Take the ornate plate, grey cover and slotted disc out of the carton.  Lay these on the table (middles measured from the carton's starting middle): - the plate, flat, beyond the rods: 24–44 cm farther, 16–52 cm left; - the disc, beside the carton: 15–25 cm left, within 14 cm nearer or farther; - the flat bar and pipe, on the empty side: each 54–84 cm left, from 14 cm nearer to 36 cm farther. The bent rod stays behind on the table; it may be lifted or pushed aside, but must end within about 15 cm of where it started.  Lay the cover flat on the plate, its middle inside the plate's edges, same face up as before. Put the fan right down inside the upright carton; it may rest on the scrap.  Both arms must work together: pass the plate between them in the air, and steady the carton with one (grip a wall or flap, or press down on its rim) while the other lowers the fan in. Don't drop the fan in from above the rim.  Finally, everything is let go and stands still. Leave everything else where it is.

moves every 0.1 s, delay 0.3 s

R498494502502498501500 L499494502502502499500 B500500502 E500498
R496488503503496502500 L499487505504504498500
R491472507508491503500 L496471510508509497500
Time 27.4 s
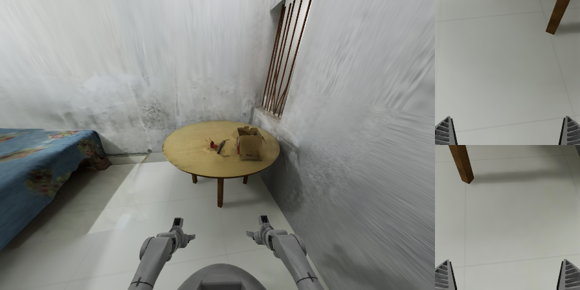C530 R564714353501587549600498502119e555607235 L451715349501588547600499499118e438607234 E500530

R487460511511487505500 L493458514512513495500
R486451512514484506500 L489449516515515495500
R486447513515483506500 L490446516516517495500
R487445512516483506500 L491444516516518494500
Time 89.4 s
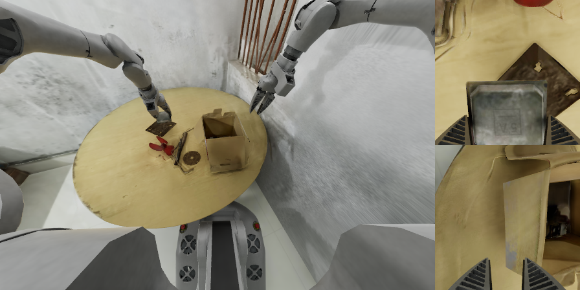C550 R547589383475596509404476490036e605509312 L413618412488591539404499472084e417495310 E500550

L485543502
L494531500
L497520499
L499512500
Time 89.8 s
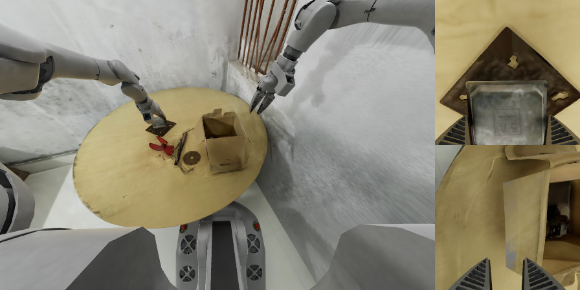C550 R547589383475596509404476490036e605509312 L400634416487590542404500470084e418507314 E500550

L499510501
L500508501
L501506499
L501503499500500500516
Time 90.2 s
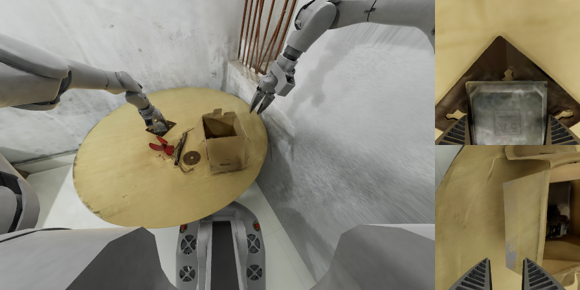C550 R547589383475596509404476490036e605509312 L399641416486590542405499470084e420513316 E500550

L500501500500500500521
L500500500500500500512
hold
hold
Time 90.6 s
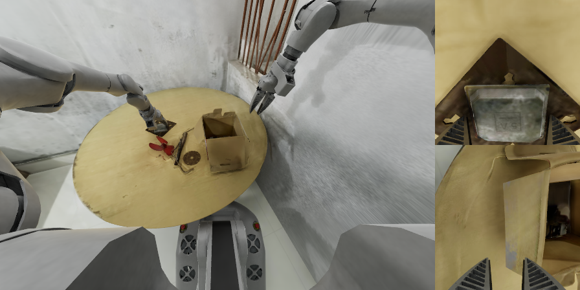C550 R547589384475596509404476490036e605509312 L399643416486590542405499470092e421514316 E500550

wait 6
L500495500
L500491499
L501479496
L501470494
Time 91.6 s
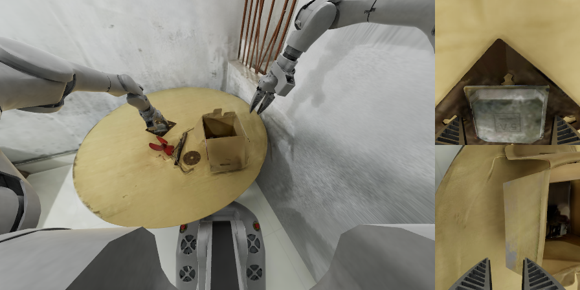C550 R547589384475596509404476490036e605509312 L399643416486590542405499470097e420513315 E500550

L508461488
L516457481
L528458474500500499500
L534461470499500499500
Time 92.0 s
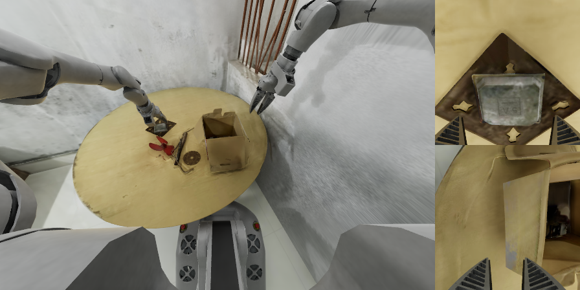C550 R547589384475596509404476490036e605509312 L400633414486590541404498471097e416505312 E500550

L538473463495502498495
L539484460491504497495e491485486
L539498454487506497489e499493496
L539506452484507497489
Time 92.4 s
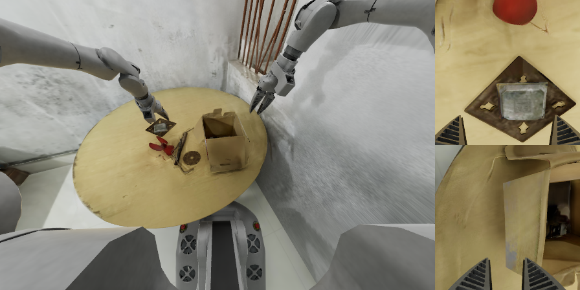C550 R547589384475596509404476490036e605509312 L412620404487591539404498471097e409494304 E500550

L539509451483508497489
L539508453483508497489
L534508456485507498489
L530507462486506498489
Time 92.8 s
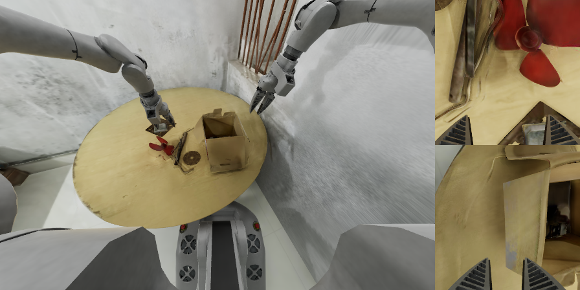C550 R547589383475596509404476490036e605509312 L430620384495598520402498481080e411490304 E500550

L521505473490504498489
L513504482494503499489e504506505
L507502490497501500489e499505502
L502502494498500500489
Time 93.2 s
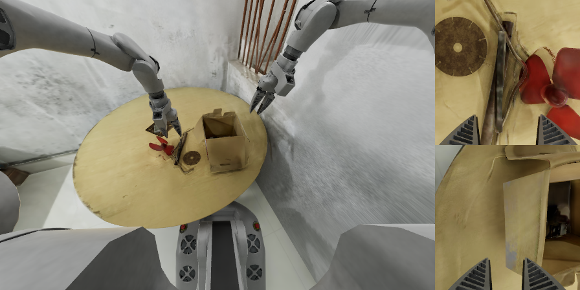C550 R547589383475596509404476490036e605509312 L441622371499600503401499489064e416490307 E500550

L501501496499500500489
L501500498499500499489
L501500498500500499489
L501500498500500500489
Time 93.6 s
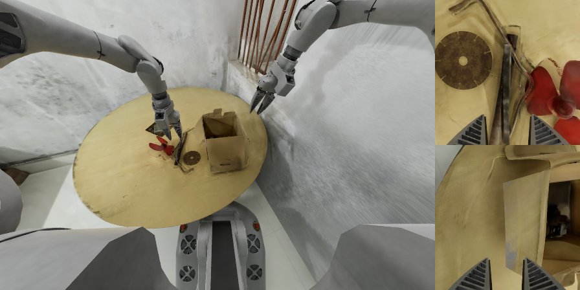C550 R547589384475596509404476490036e605509312 L443623368499600500400499491043e417491309 E500550

L501500499500500500493
hold
hold
hold
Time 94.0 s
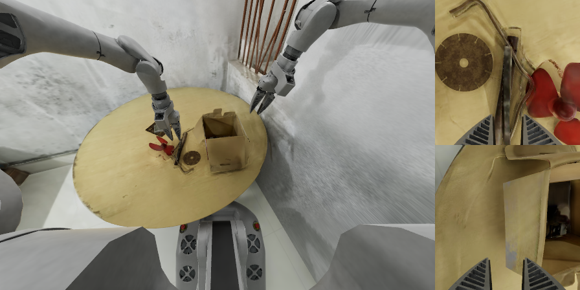C550 R547589384475596509404476490036e605509312 L444623367499600500400499491029e417491308 E500550

L500505495
L501511491
L501524481500502500500
L502534473500503500500
L502534476
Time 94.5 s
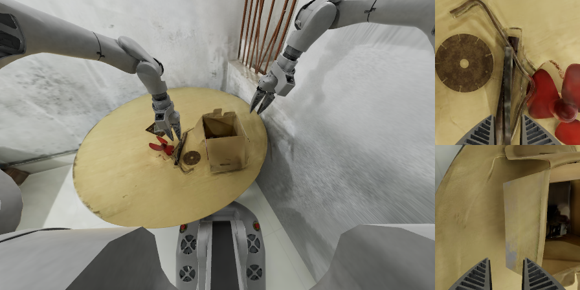C550 R547589384475596509404476490036e605509312 L444624367499600500400499491028e416492308 E500550

L502530485
L501523492
L500518495
L500512498
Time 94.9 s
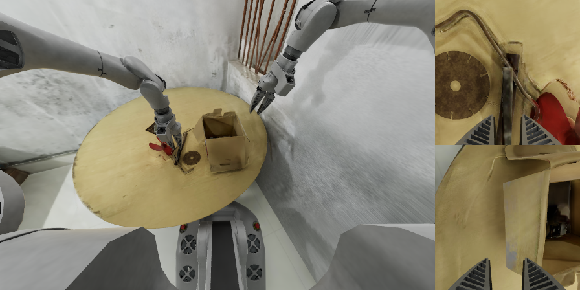C550 R547589384475596509404476490036e605509312 L445635359499600500400499494028e413495307 E500550

L499508499
L499504500
hold
hold
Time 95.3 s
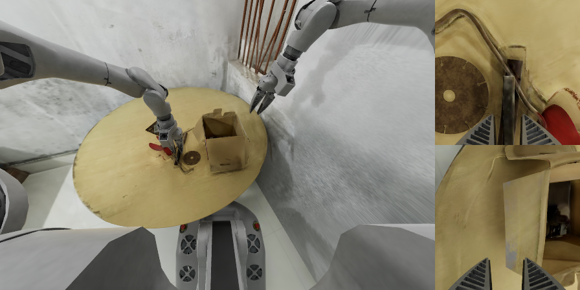C550 R547589384475596509404476490036e605509312 L445641358499600500400499494028e413499309 E500550

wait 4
L500500500500501500494
L500500500500501500494
L500500499499500500488
L500500498499500500488
L502499497499500499490
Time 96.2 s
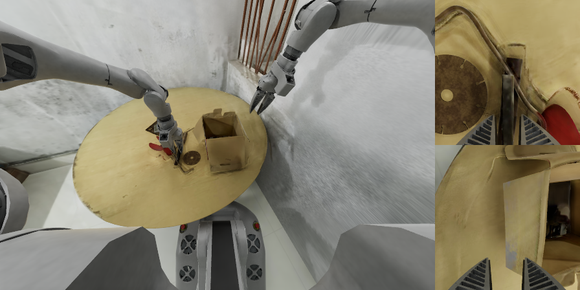C550 R547589384475596509404476490036e605509312 L445642358499600500400499494023e413499309 E500550

L502499496499501499493
L502499496499501500495
L501499497500500500495
L501499497500500500504
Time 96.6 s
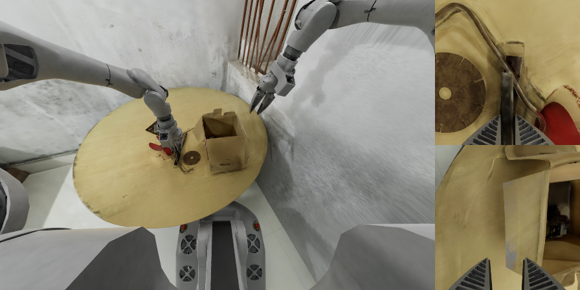C550 R547589384475596509404476490036e605509312 L444642358499600500400499494011e413499309 E500550

L501499498
hold
hold
hold
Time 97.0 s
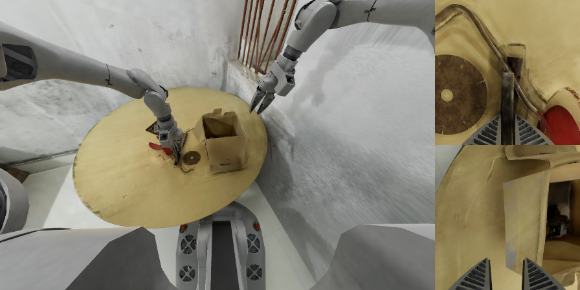C550 R547589384475596509404476490036e605509312 L445642358499600500400499494011e413499309 E500550

hold
hold
hold
hold
hold
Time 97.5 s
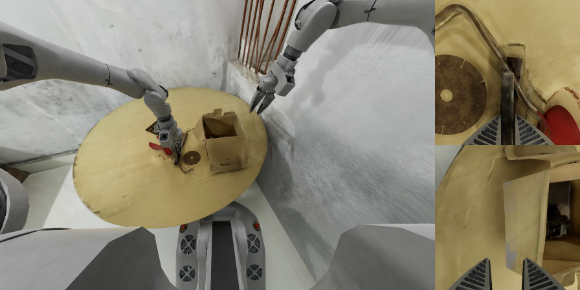C550 R547589384475596509404476490036e605509312 L445642358499600500400499494011e413499309 E500550

L501497499
L501495499
L501481499
L500468499
L498451500
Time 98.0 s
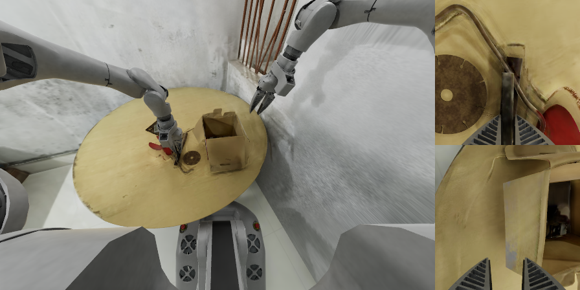C550 R547589384475596509404476490036e605509312 L445641358499600500400499494011e413498308 E500550

L497439500
L478446497500499502500
L458460493500499505500
L445480488500498506500e474496474
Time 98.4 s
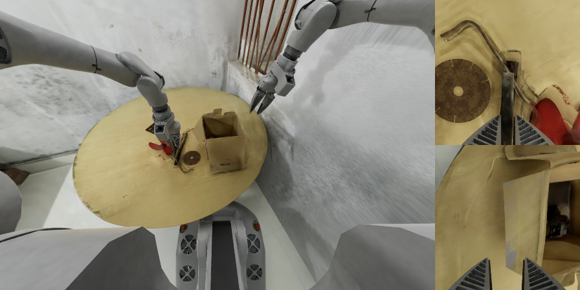C550 R547589384475596509404476490036e605509312 L444627357499600499400499494011e411492304 E500550

L442492486500497506500e472503475
L438500484500497507500
L438500484500497507500
L438499484500497507500
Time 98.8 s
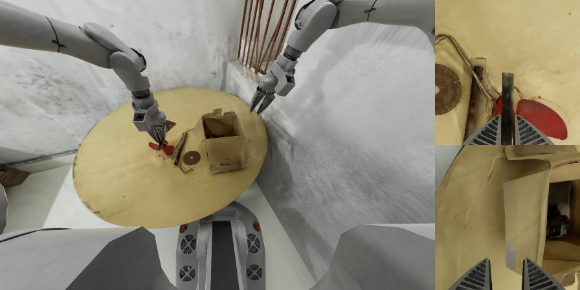C550 R547589384475596509404476490036e605509312 L427614353492600498401492492011e404486295 E500550

L437500484500497507500
L436500485500497507500
L436500485500496507500e490502484
L437502485500496507500e492501486
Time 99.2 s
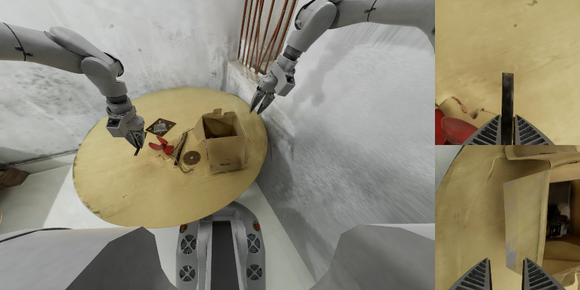C550 R547589384475596509404476490036e605509312 L402615345482598496403481488011e396488287 E500550

L439500489501497507500
L442513487500497506500
L445526486499497504500
L456542487
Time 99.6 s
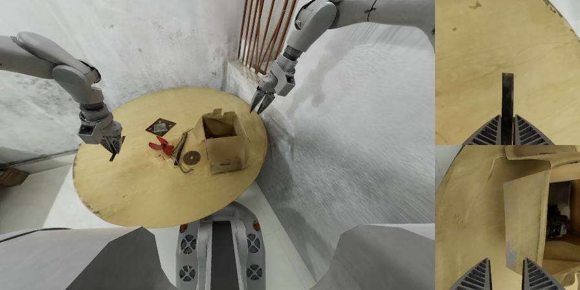C550 R547589384475596509404476490036e605509312 L377616338471596494406471484011e391490280 E500550

L465554488
L476553490
L482546492
L490530497
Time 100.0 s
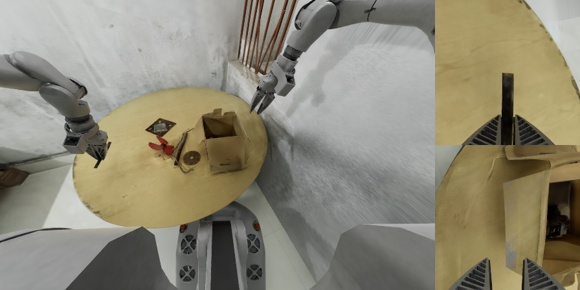C550 R547589384475596509404476490036e605509312 L357627334467594494408466482011e388497279 E500550

L495518498
L498509501
L498506502
L498502503501500501516
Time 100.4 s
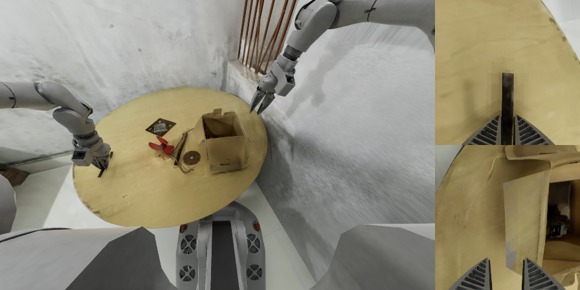C550 R547589384475596509404476490036e605509312 L351642331467594492408466482011e389504284 E500550

L498501503501500501516
L499500502501500501512
hold
Le502497503
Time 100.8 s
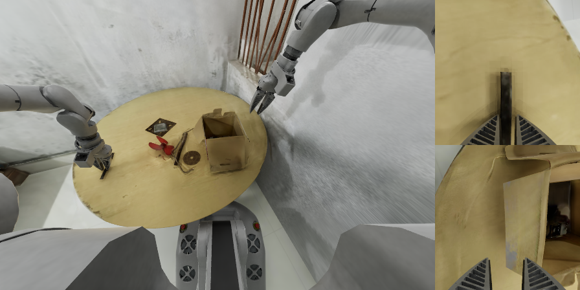C550 R547589384475596509404476490036e605509312 L351644331467594492408466482019e389505285 E500550

Le503497503
L500500502
hold
hold
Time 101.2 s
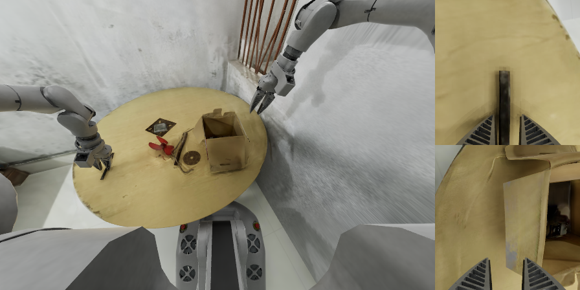C550 R547589384475596509404476490036e605509312 L351644331466594492408465482026e389504285 E500550

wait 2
L502494502
L503488502
L507471501
L510457500
L520449509502500496500
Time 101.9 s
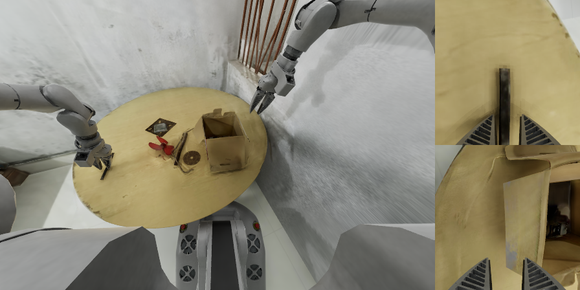C550 R547589384475596509404476490036e605509312 L351642333466594493408465481026e389502284 E500550

L528447514503499492500
L538460523506498486500
L543474531508496482500
L547489531508495480500
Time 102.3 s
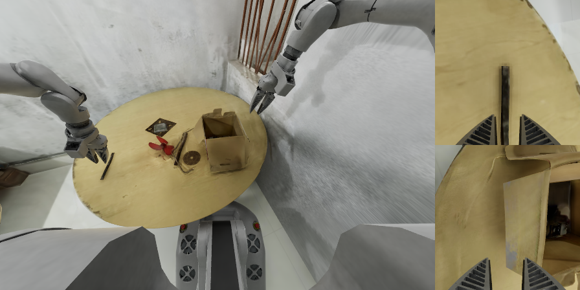C550 R547589384475596509404476490036e605509312 L358627334470595493407469480026e388497280 E500550

L545497529508495480500
L545501527507495479500e504500509
L544502527507495479500e505502511
L540500532508495481500
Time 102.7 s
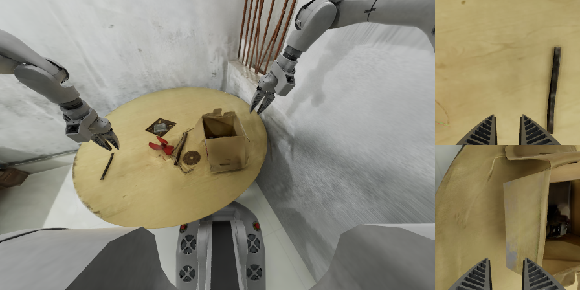C550 R547589384475596509404476490036e605509312 L376617347495600505404496473026e389493278 E500550

L541501531508495480500
L537504526507495482500
L533505522506495484500
L524503516504497488500
